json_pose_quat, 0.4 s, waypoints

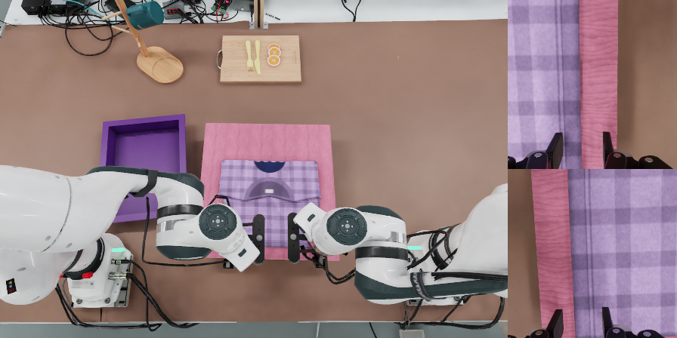R 16 -144 125, 2 0 -100, 100 -3 2, 38. L 14 98 119, -2 0 -100, -100 4 2, 38. Camera -87 23 1038, 35 1 -94, -1 -100 -1
{"right": {"position": [0.016, -0.144, 0.125], "rotation": [0.005, 0.716, 0.698, 0.007], "gripper": 0.038}, "left": {"position": [0.014, 0.098, 0.119], "rotation": [0.007, 0.694, -0.720, -0.008], "gripper": 0.038}}

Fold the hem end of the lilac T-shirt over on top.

{"right": {"position": [0.013, -0.138, 0.115], "rotation": [0.002, 0.723, 0.691, 0.001]}, "left": {"position": [0.021, 0.100, 0.114], "rotation": [-0.006, 0.691, -0.723, -0.004]}}
